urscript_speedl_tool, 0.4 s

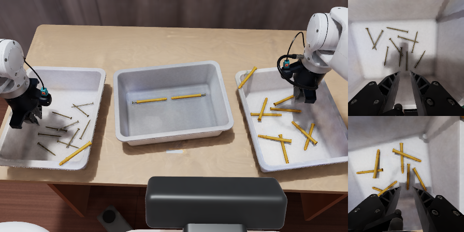R 344 754 511, 0 100 0, 8 0 100, 24. L -375 755 438, 1 100 0, -9 0 -100, 21. Camera 835, 0 86 51, 100 0 0

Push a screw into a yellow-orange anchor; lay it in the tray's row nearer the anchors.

speedl(in_tool([0.002, 0.016, 0.025, 0.01, 0.00, 0.02]), a=5) # right
rq_move(181) # right
speedl(in_tool([-0.012, 0.011, 0.024, 0.01, 0.01, 0.03]), a=5) # left
rq_move(191) # left
